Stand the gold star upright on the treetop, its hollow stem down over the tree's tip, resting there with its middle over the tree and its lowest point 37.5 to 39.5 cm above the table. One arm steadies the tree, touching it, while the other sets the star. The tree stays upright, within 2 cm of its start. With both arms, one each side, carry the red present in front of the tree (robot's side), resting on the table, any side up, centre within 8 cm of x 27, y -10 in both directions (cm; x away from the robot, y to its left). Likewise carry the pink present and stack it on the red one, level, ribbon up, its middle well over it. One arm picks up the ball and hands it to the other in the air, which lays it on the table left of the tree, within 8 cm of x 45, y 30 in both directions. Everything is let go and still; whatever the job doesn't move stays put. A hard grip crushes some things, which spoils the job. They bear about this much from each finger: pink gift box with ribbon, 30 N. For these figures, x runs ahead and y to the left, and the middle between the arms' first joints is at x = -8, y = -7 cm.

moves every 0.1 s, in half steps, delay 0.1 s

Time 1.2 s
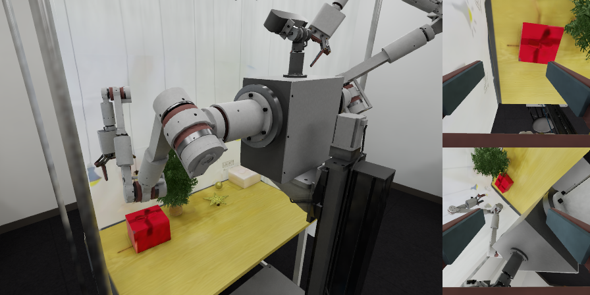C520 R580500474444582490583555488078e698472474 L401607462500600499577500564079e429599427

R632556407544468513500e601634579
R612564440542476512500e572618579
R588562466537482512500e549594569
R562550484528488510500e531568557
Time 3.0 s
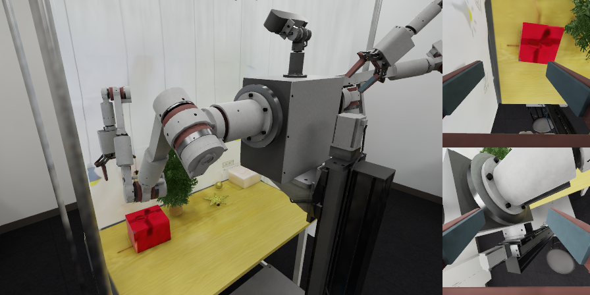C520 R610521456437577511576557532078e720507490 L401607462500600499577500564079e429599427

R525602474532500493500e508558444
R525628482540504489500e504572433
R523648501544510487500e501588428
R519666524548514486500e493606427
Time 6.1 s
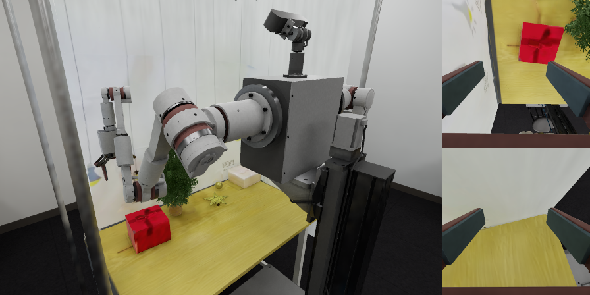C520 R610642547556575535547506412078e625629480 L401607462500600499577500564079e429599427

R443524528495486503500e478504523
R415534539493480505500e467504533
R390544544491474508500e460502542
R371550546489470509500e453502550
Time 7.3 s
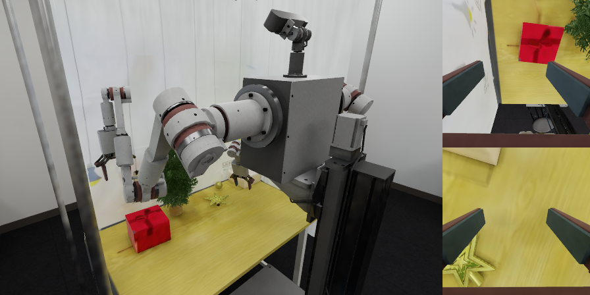C520 R527676564514596524587500451078e593623513 L401607462500600499577500564079e429599427

R387524495477488512500e441462558
R403516495481492510500e448462553
R420508496482496509500e456462547
R434502495482500509500e461466538
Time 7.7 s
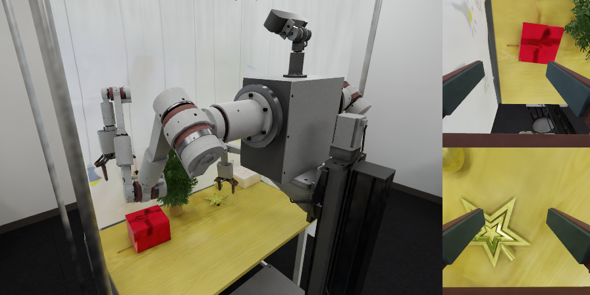C520 R506681562505600508590499457078e583616524 L401607462500600499577500564079e429599427

R447498498486502507500e470472530
R463498498491500505500e478478520
R479498501e487488513
R492498501e495494506
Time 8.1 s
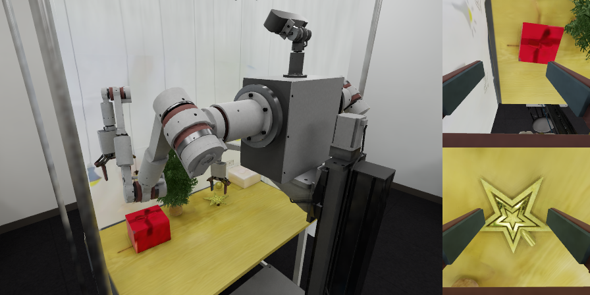C520 R497681561501600501590500456078e577611529 L401607462500600499577500564079e429599427

hold
hold
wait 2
R499514502e500500500
R499540504e500500497
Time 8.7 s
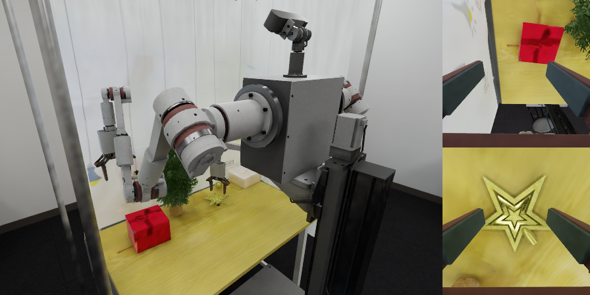C520 R496682561501600501590500456078e577610530 L401607462500600499577500564079e429599427

R499544504e500500497
R502522501e498500499
R500504500
hold
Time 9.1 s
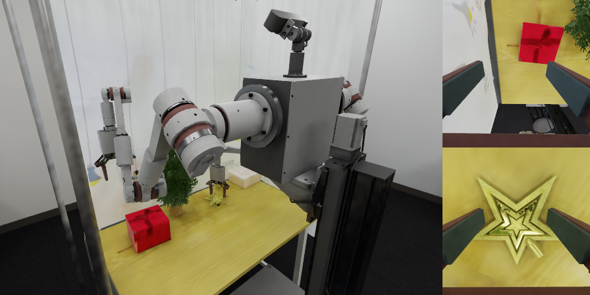C520 R496687562501600501590500456078e577610529 L401607462500600499577500564079e429599427

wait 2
R500508500e501502498
R501522498e503502497
R504524498e503502497
R501512498e501502498
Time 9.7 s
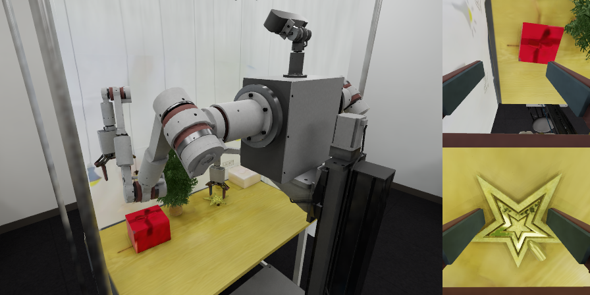C520 R496690562500600501590500456078e577610529 L401607462500600499577500564079e429599427

hold
hold
hold
hold
R500500500500500500467
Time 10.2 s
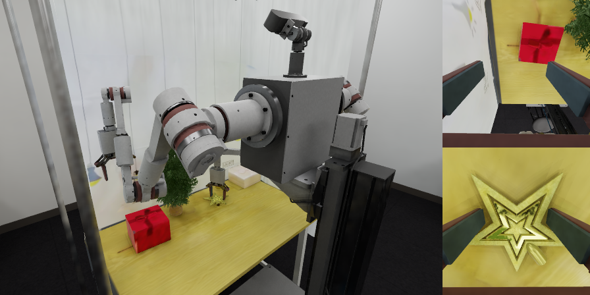C520 R496691562501600501590500456078e577611529 L401607462500600499577500564079e429599427

R500500500500500500467
R500500500500500500476
R502500501500500500476
R502500501500500500476
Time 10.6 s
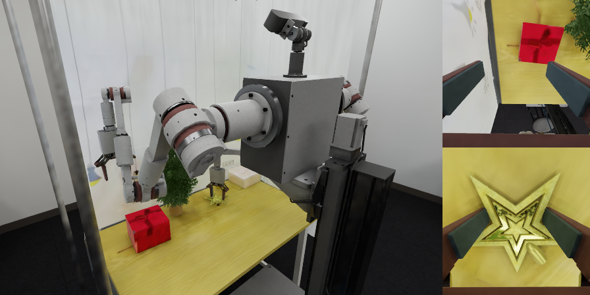C520 R496690563500600501590500456070e577611529 L401607462500600499577500564079e429599427

R500492500
R500484500
R500464500
R500444500
R497426500e504488532
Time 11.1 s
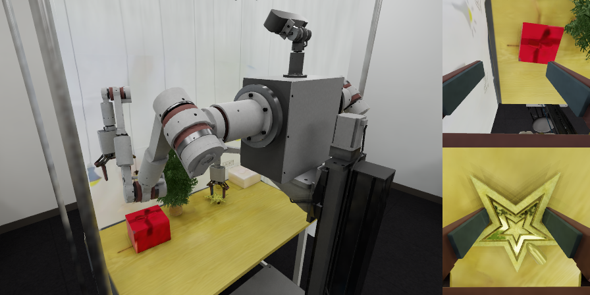C520 R497684561501600500590499457070e577610530 L401607462500600499577500564079e429599427

R499412502e502482541
R501408508
R497408503
R496448502
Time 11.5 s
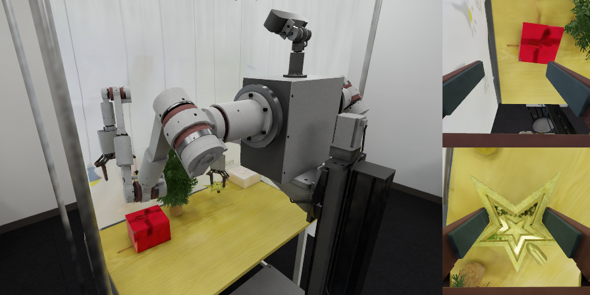C520 R497664561501600500590499456070e576607535 L401607462500600499577500564079e429599427

R496488502
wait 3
R493492502500498503490e502500501
R472470505503492515490e508502506
R447438510506486531490e518506513
